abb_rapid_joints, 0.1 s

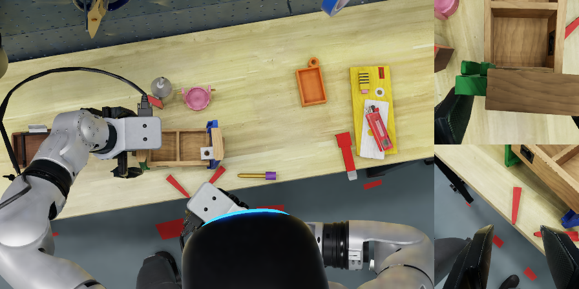R joints -34 -25 76 -10 49 23 -36, 173 54 54, 49 54 -68, 73 -68 -2, 42. L joints -69 56 -83 27 -25 0 -51, 275 145 57, -2 -39 -92, -100 6 0, 77. Camera 103 32 1029, 17 -2 -99, -11 -99 0
T_ROB_R: MoveAbsJ [-33.9,-25.3,75.6,-10.1,48.6,23.2,-36.2], vmax, fine, tool0;
T_ROB_R: g_MoveTo 42.1;
T_ROB_L: MoveAbsJ [-69.1,55.5,-83.3,27.4,-24.9,0.4,-51.1], vmax, fine, tool0;
T_ROB_L: g_MoveTo 76.5;

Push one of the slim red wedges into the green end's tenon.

T_ROB_R: MoveAbsJ [-32.9,-20.7,75.0,-5.1,48.5,22.9,-38.5], vmax, fine, tool0;
T_ROB_R: g_MoveTo 41.7;
T_ROB_L: g_MoveTo 76.9;
